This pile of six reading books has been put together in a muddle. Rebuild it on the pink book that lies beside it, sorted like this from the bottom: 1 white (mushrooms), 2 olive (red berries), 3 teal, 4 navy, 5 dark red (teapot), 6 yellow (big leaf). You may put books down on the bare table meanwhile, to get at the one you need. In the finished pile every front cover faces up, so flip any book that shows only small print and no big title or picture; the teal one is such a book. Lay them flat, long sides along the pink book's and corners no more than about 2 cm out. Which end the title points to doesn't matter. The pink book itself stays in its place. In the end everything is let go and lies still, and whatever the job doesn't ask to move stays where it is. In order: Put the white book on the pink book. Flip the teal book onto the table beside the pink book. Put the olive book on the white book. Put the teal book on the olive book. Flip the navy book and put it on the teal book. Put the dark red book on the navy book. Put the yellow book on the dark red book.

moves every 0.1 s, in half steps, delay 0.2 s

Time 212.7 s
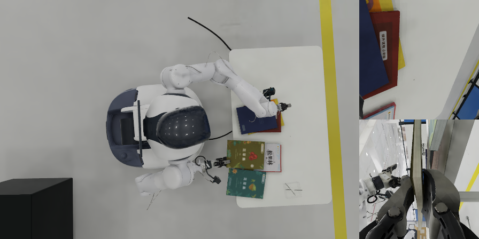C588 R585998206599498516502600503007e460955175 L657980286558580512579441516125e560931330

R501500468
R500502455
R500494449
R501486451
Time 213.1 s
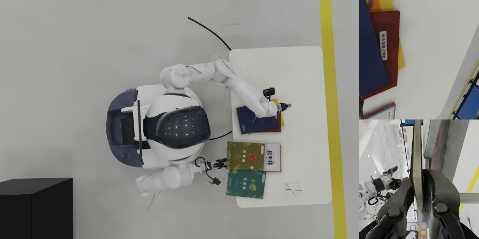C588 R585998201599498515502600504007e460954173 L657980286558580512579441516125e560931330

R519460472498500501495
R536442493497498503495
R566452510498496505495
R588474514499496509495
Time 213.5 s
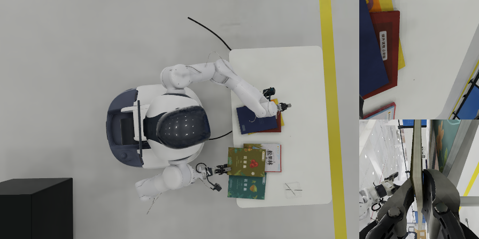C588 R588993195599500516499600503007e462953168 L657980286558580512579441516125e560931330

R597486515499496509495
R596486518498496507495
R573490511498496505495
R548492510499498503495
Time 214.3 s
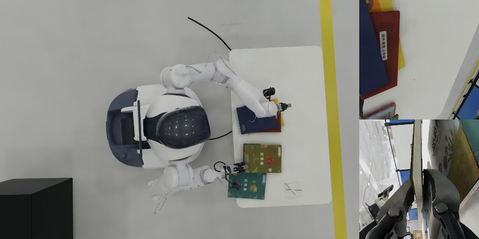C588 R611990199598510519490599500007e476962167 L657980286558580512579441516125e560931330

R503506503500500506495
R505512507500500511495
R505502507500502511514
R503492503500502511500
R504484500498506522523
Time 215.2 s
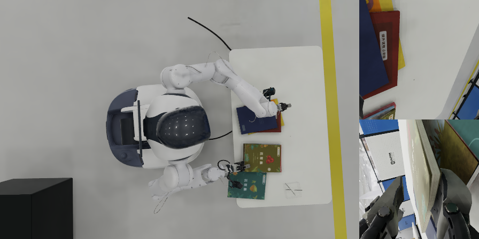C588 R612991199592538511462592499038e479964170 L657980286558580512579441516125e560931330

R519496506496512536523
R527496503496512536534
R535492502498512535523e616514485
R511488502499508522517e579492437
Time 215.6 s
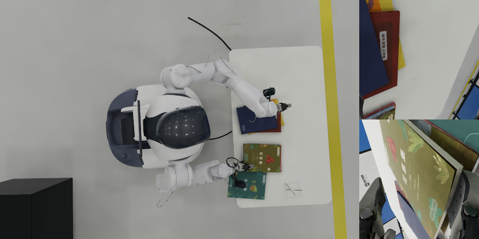C588 R615992199578563501437578501078e490969174 L657980286558580512579441516125e560931330

R483490494492502514506e534482432
R450486480495496491480
R428484467501492474478
R403492446497490469460e362382374
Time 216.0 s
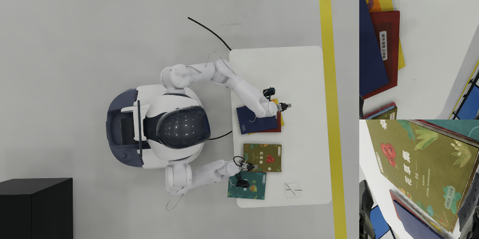C588 R613988198575567498434575504088e494965166 L657980286558580512579441516125e560931330

R395492441496490465469e360354394
R398504431497490469465
R404516420497490475480
R420528400495494481487
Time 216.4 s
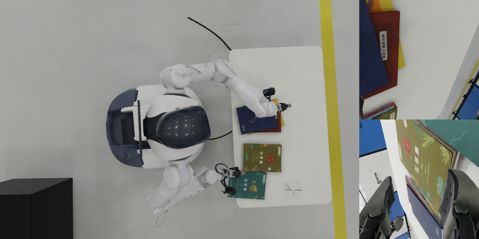C588 R596984188590543504457590502041e472945149 L657980286558580512579441516125e560931330

R430538387496496482495
R440536386496498482495
R443536387496498484500e460490536
R459528417498498490500e470510539
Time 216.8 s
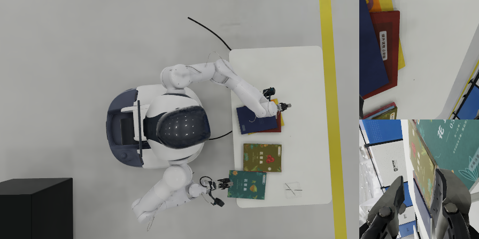C588 R583987168596526508474596499027e458929148 L657980286558580512579441516125e560931330

R474520437498502494500
R491506471
R495506487e496506508
R499502498e496506508
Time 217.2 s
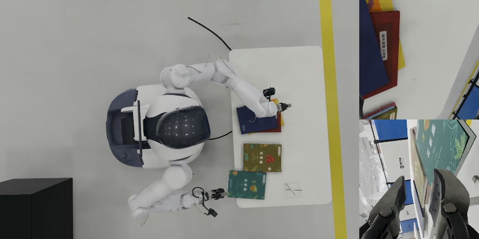C588 R577991157597521509479598498025e453929152 L657980286558580512579441516125e560931330

hold
hold
hold
hold
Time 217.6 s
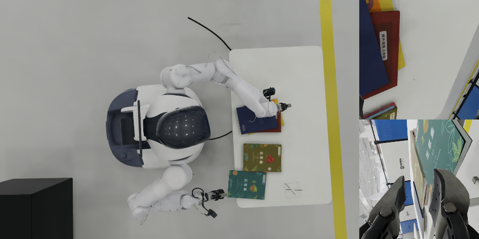C588 R577991156597521509479598498025e453930153 L657980286558580512579441516125e560931330

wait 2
R498510501502500495500
R496520500505502490500
R489546500509502479500
R488564502515502471500e526586542
R506562500513502478500e532584541
R528542500508502486500
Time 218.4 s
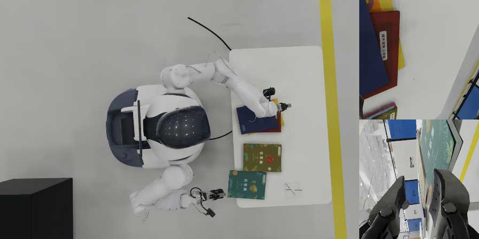C588 R575997157599506510494600504025e456938156 L657980286558580512579441516125e560931330

R548514502504502492500
R553504506
R543498506e518528515
R527498503e513522517
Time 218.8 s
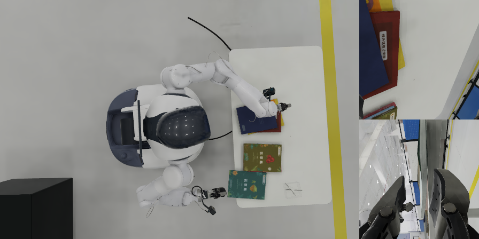C588 R583999157600500509500600508025e462949161 L657980286558580512579441516125e560931330

R513498500500502500475
R506498500500500500475
R504498500501500497487
R504498500501500497495
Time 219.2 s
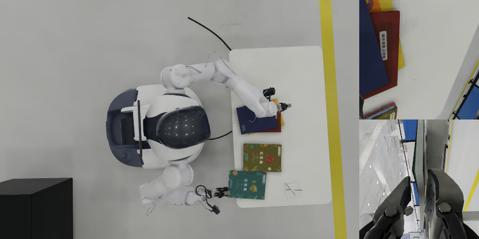C588 R586999158600500509499600507007e464952162 L657980286558580512579441516125e560931330

R504494492500500500495
R501490487500500500495
R505460485495498498495e488488496
R507432491492496496495e478476493
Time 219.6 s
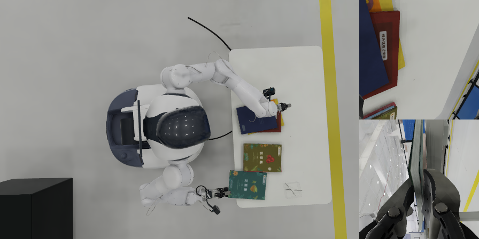C588 R587999156600500509499600507007e464952162 L657980286558580512579441516125e560931330

R522430537492498496495
R535450583493498498495
R544466618497496499495
R550474624500498500495
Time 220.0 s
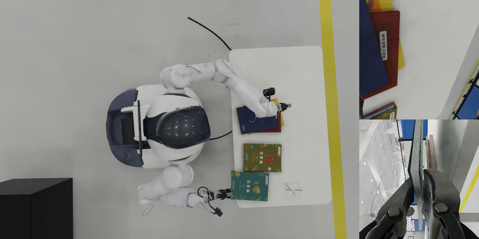C588 R590993162599501511499600501007e462951163 L657980286558580512579441516125e560931330

R558480621501498502495
R563482613503498503495
R566482597503500503495
R567484588503500503495
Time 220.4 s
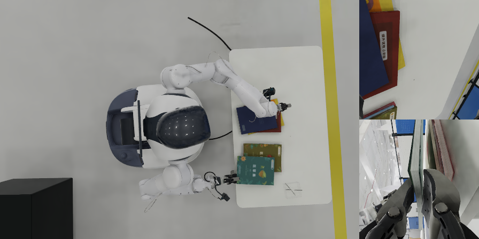C588 R601992185599506512494600499007e466957170 L657980286558580512579441516125e560931330

R551486562503500501495
R534486541503500501495
R517494517
R507492508
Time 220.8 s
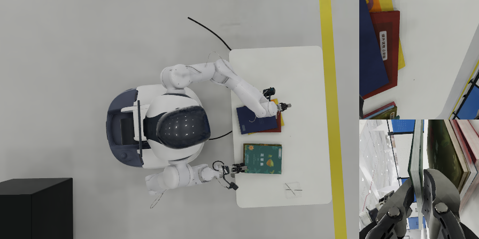C588 R611991198599509512491600500007e472963175 L657980286558580512579441516125e560931330

R501494502
R500494500
R501494502
R501496502
hold
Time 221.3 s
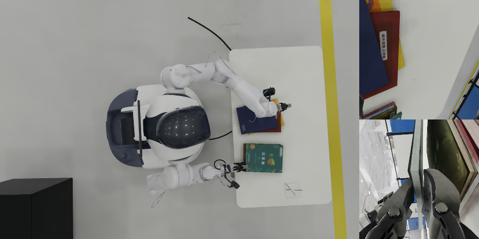C588 R612990199599509512491600500007e473964176 L657980286558580512579441516125e560931329

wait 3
R500506500 L508506499
R499514498 L515512501
R499522498 L536526504502502499500
R499522498 L551536506
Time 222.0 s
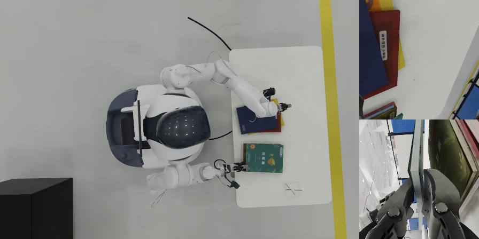C588 R612991198599508512492600501007e474964176 L658981285558581511579441516125e561930327

R502510499500500506514 L557544511503500497500
R502500499498500511500 L559544514
R504486499498504522522 L536544512
R503484497498508535514 L519536512
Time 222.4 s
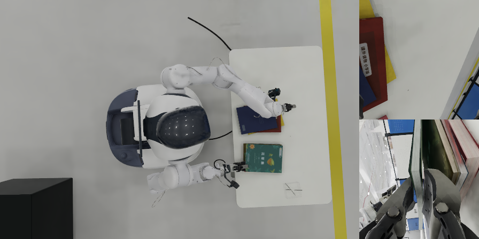C588 R612993199599512512488599500017e474965176 L669989285560579510578439515125e564927320

R506476500499508537527 L507526506
R511476500499508539521 L502514506
R516480498498510539532 L497506503
R521482499497510537522 L492502501
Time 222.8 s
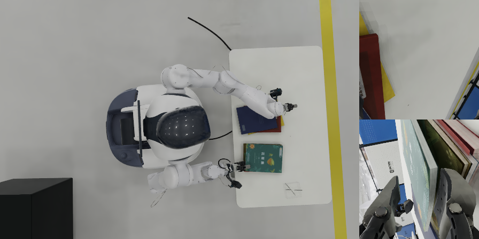C588 R612992198591541506459591500048e478967178 L671995287560580511578439515125e565925314

R526486501499508537532 L478506499500498504500
R532488501499508539522 L468508501499496509500
R515486501501506525519 L456506497498496507500
R490498495493502526509e572476390 L450504497499494503500
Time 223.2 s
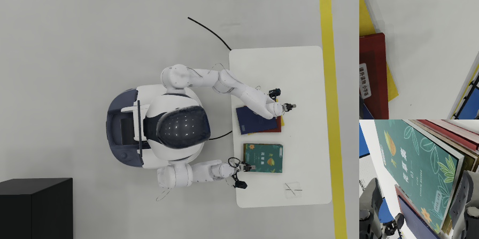C588 R616989199578562500438578505087e490970179 L668995286558581513579441516125e563927317

R453498507494492507489e499456387 L442504494497492499500
R429490520498484484485 L436504489499490498500
R394502537502476476464 L436502488502492493500e460550525
R383504546502472471473 L439496486501494487500e457550522
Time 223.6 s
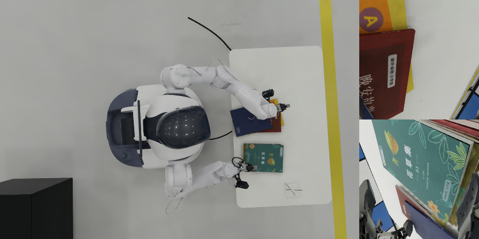C588 R610986200577564501436577502082e494963161 L657995286557581517578441521125e559934323

R384510556502470471460e414390417 L442498487501494487500
R389518563504470475473e440406441 L445498490502494489500
R414526585504472477481 L460500491502496493500
R435532601503476480494 L472504493502498495500
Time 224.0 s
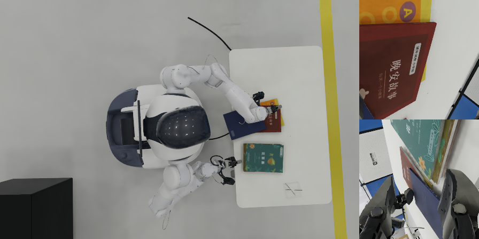C588 R591984210589541519459591495034e478949147 L646993284563574522571433524125e552941327

R456534612505478479494 L487504499
R468532614505480479500 L494506500
R478528585503486486500 L497506503
R483522558502490493500 L497506503
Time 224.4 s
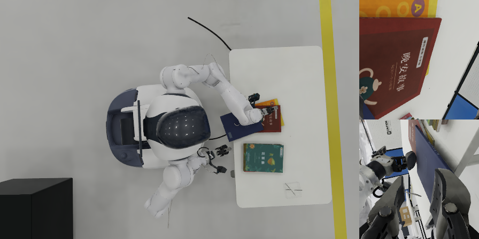C588 R581987231591524534477597492026e475949150 L643993283565572523568431524125e550943328

R492514524499494498500 L497506503
R496510508 L496504501
R500506500 L498504501
R498506501 L498504501
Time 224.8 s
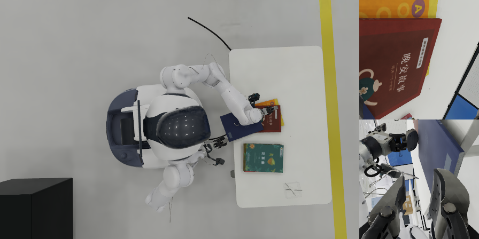C588 R580989239590520538481598493025e475954154 L643993283565572523568431524125e550943328

R497506499
R497506499
R498506501
R500504500
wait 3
R496510501502500495500
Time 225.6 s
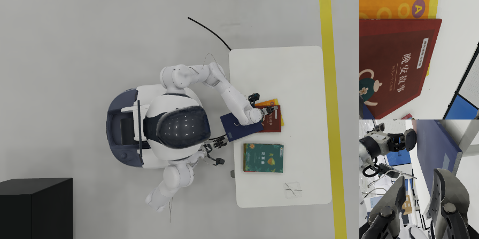C588 R579990239590521538480598492025e475954155 L643993283565572523568431524125e550943328

R493518503505500490500
R484542508508500482500
R479556512511500472500
R495558517506500481500
R518542519503502490500
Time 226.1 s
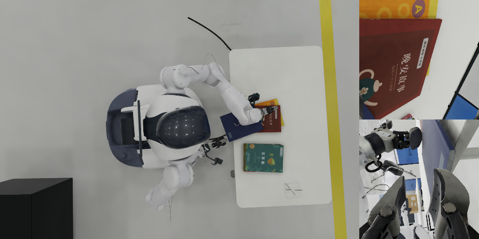C588 R577995240592505539495600499025e476957158 L643993283565572523568431524125e550943328

R540512521504502492500
R547504523
R540498515
R528496511
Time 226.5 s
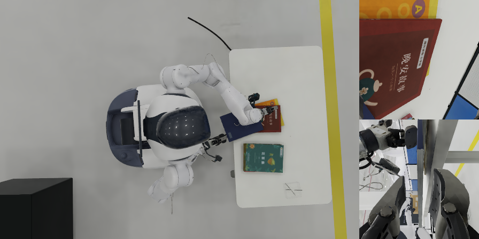C588 R583999244592500538500600500025e479962165 L643993283565572523568431524125e550943328

R513498506500500500476
R506498504500500500476
R501498504500500500487 L503498503
R503498503500500500495 L510492505
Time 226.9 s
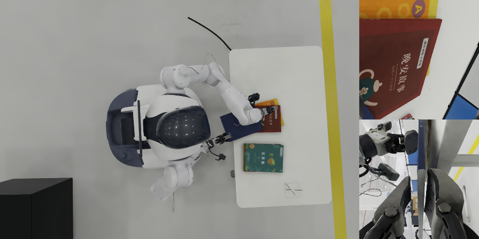C588 R586999245592500538500600500007e481964167 L643993283565572523568431524125e550943328

R504484500500500500495 L537474508500514500500
R506472498500500500495 L561454509499528498500
R509438484497502497495 L579438518500534496500
R511410472494506496495 L583436516500540496500
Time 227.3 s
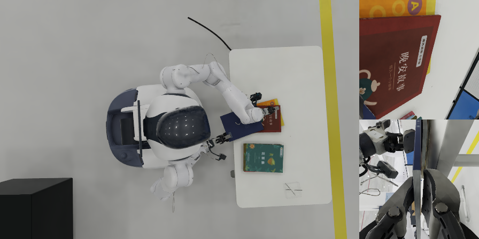C588 R587999245592501538499600499007e481963166 L648990283566574515572432516125e552940331

R521388447481516490495 L565448514501530497500
R527382430469524486495 L544462516501516497500e514476510
R531392433455524483495 L520480503501508497500e504494500
R527404445445518484495 L510488503
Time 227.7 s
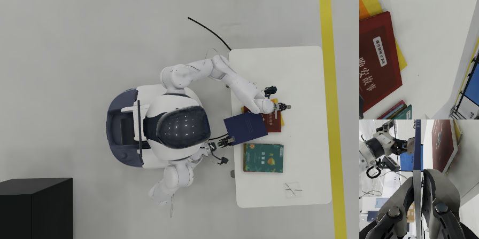C588 R590982235596503529502599484007e479960160 L660982285568573501573432499125e557933336

R526426461432514485495 L506492498
R526436471422510484495 L506492498
R526442478417508484495 L504492499
R527440479417508484495 L504494499
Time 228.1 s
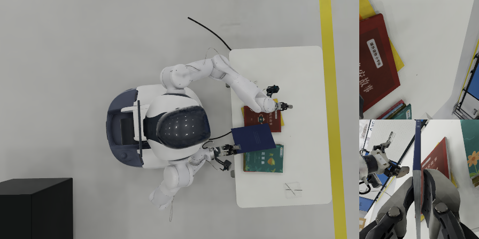C588 R596969226599505516506578437007e482957155 L661981286568573500573432499125e557933336

R527442479417508484495e567496469 L502494499
R525442482417506484495e580486464 L502496499
R524458485417506488495
R524472489415504489495
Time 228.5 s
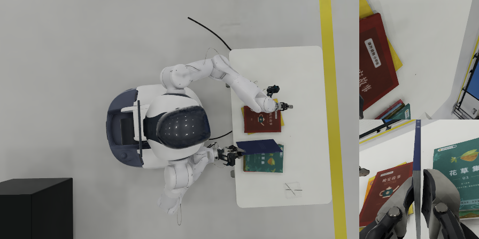C588 R601960220600504507506525403007e494956149 L661981286569573500572431499125e557933336

R521504492411504495495
R523524494401504496495
R523536498397504498495e508520522
R521542499395504498495e490530536
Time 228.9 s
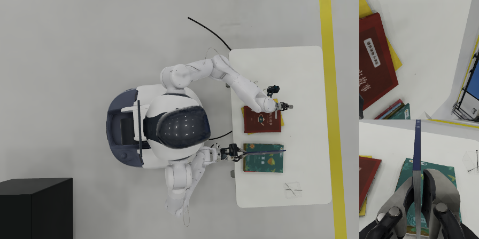C588 R604959219600503505506470405007e502956148 L661981286569572500572431499125e557932336

R519550495400506501495e495528534
R518548497411504501495
R517550505422500501495
R515558505430500500495
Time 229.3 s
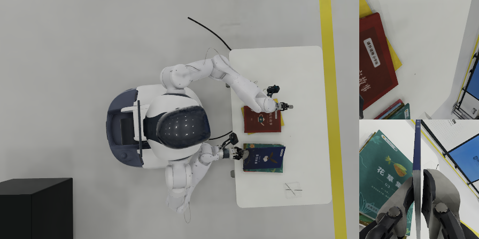C588 R608969219600505500504414449007e504960152 L661981285569572500572431499125e557932336

R512576504441498503495
R510588503450498504495
R507568502465498502495
R505542502479498501495
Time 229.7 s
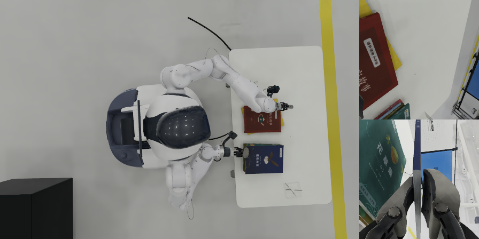C588 R610983219600507498507401491007e507962155 L661981286569572500572431499125e557932336

R503514503491498499495
R501502504
R501494504
R501494504
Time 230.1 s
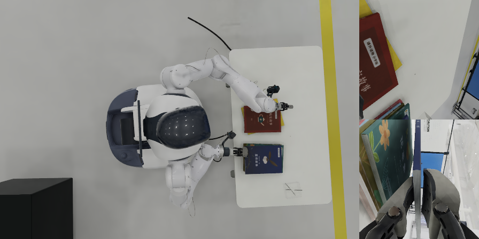C588 R611989219600508498508400500007e508963156 L661981286569572500572431499125e557932336

R501496504
R501498502
hold
hold
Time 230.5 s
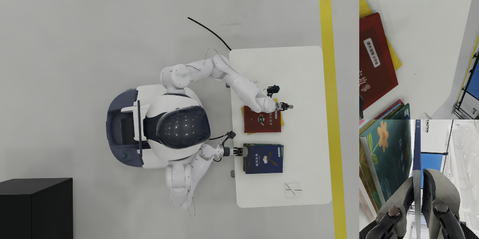C588 R611989219600507498507400500007e508963156 L661981286569572500572431499125e557932336

hold
R500506500 L509504497499502498500
R500514500 L519508493499502496500
R500520500 L542520487499504492500
R500520500 L561530480500506489500
R502510499500500506514 L570538481501506487500
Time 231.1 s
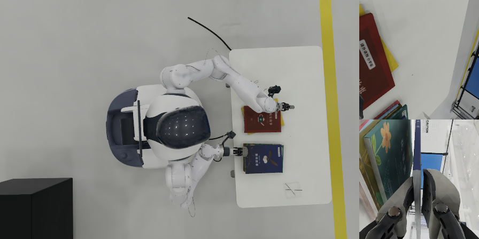C588 R611991219600507499507400500007e508963156 L666982284572570498570428499125e559931332

R502500499500500513500 L572538482501506487500
R506486500501500525524 L548540491502504493500
R507480497501500536515 L526538501503500497500
R514470497501500538528 L510530505
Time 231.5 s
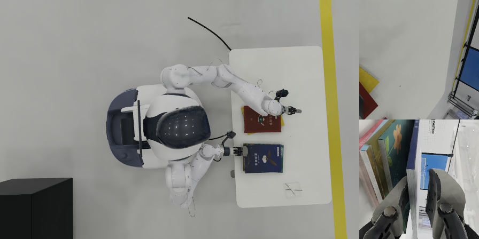C588 R611993220598519499519402500024e509963156 L679988279577563494563423496125e563929321

R518472497502500540521 L501522504
R523478498502502540533 L495512504501498504500
R527482498502502540523 L489508504501498508500
R533486498502500540534e552512536 L477510502501492519500
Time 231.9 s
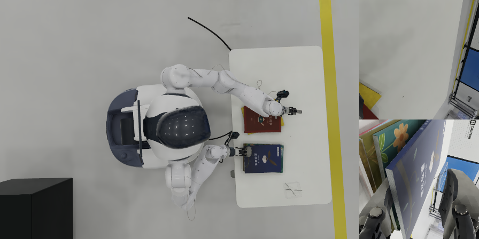C588 R613990220588548499548412500058e514962157 L680993280577564495563423495125e564927315

R539486496502500540523e561510543 L466516506500486528500
R515484494500502523516 L453518507498480529500
R485482495501504508506 L443520508496476529500
R458484501520514486482 L437514502496478518500
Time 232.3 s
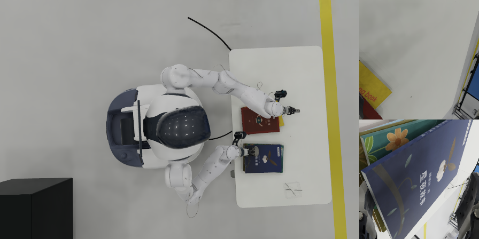C588 R618988219573569499569427500093e519964161 L674995282566575503575434502125e563928315

R452476503538526465481 L434508501498482507500
R440486505553530463469 L433506493499486498500
R437494513565530467479 L433504493500488494500e453562528
R437504515580526481478 L432504489499490492500e449562523
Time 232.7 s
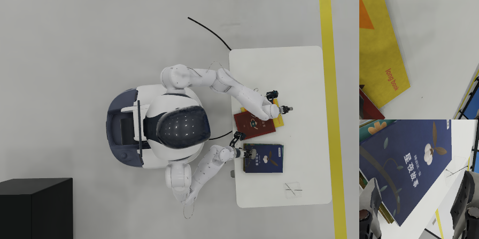C588 R611981220586551502549419470070e509964159 L662995283560579512578439513125e559934319

R439512520591520492488 L430506490497488493500
R444512515594518495484 L433508493500488494500
R444512515594518495489 L436510494500490494500
R447516511591520498486 L451510495501494497500
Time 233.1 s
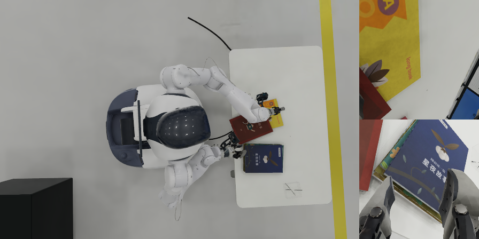C588 R600980225593534516532452418045e489961158 L650994282564574518571433520125e551943323

R449520512591520503491 L463512497502496499500
R457528512591518515493 L478512498
R463536509591516526500 L487514499
R470532507588514529500 L492514501
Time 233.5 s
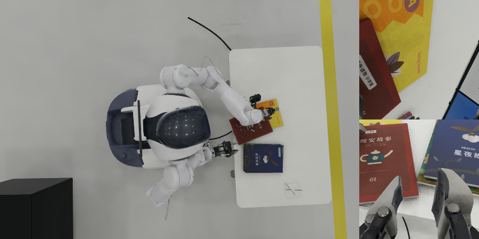C588 R591981230595522523520516403031e472957163 L645993281566572521568430522125e547947324

R470532507588512531500 L492514501
R472532506588512529500 L492514501
R472532506588514529500 L492514501e490510495
R472532506586514530494e471486526 L492514501e487510494
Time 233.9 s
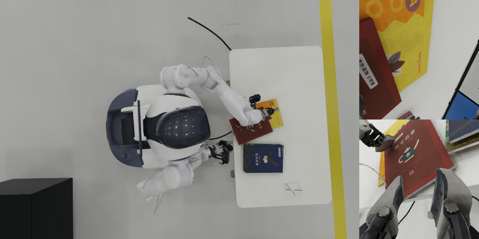C588 R585986233592523531503575434030e461955171 L645993281566572521568430522125e547947324

R473532508583512529494e479488518 L490514502
R479526506559506521500 L490514502
R484520504536504512500 L492514501
R492510501517502506500 L492514501
